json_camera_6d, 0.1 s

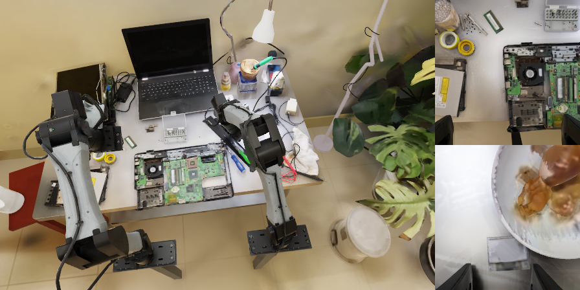R 92 -50 1139, 32 25 92, 66 63 -40, 42. L -325 -7 778, -3 7 100, 99 -11 4, 79. Camera 972, -2 -51 -86
{"right": {"position": [0.092, -0.050, 1.139], "rotation": [0.680, -0.733, -0.038, 0.662, 0.635, -0.398], "gripper": 0.042}, "left": {"position": [-0.325, -0.007, 0.778], "rotation": [-0.112, -0.991, 0.068, 0.993, -0.110, 0.037], "gripper": 0.079}}

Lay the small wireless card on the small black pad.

{"right": {"position": [0.097, -0.047, 1.143], "rotation": [0.685, -0.727, -0.043, 0.648, 0.635, -0.419], "gripper": 0.041}, "left": {"position": [-0.325, -0.007, 0.778], "rotation": [-0.112, -0.991, 0.068, 0.993, -0.110, 0.037], "gripper": 0.078}}
